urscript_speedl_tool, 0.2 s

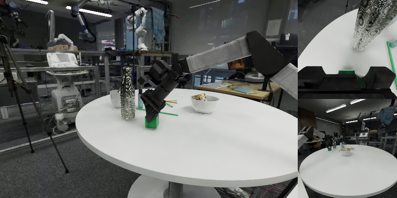R 14 257 630, -61 78 17, 29 3 96, 46. Camera 300, 0 26 97, 100 -2 0

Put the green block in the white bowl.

speedl(in_tool([0.064, 0.003, -0.173, -0.04, 0.01, 0.04]), a=5)
rq_move(249)
